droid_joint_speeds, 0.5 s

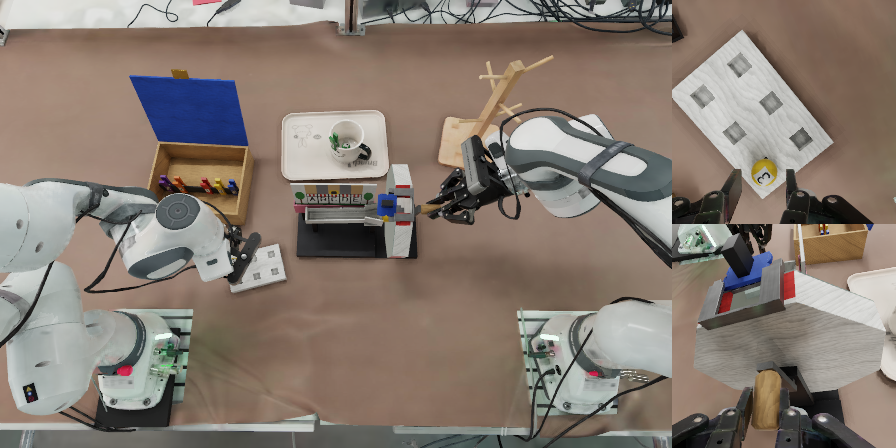R joints 0 -22 36 -157 79 129 -109, 281 -180 205, -12 67 -73, 98 -1 -18, 23. L joints -70 -14 28 -175 16 162 55, 197 307 62, 0 -1 -100, -91 41 -1, 37. Camera -43 27 1046, 32 1 -95, 0 -100 -1

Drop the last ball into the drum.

[0.00, 0.00, 0.00, 0.00, 0.00, 0.00, 0.00, 1.00, -0.09, 0.13, 0.04, 0.00, -0.13, 0.12, 0.08, 0.56]
